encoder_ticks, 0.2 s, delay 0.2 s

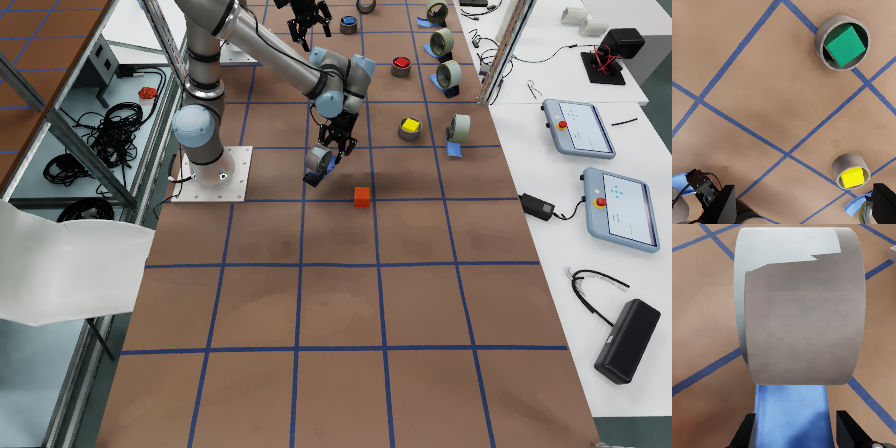R joints 91 -74 116 -109 -121 133, 405 -369 80, -35 -52 -78, -82 57 0, 54. L joints -128 -89 -108 -48 91 -170, 374 -82 300, 34 -24 -91, 73 68 9, 88. Camera 430 -1154 989, -1 50 -86, 100 0 -1
3087,1207,3371,811,670,3562,54,588,1038,818,1501,3084,116,88

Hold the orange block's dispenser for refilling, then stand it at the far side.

3046,1187,3395,830,755,3654,13,588,1038,818,1501,3084,116,88
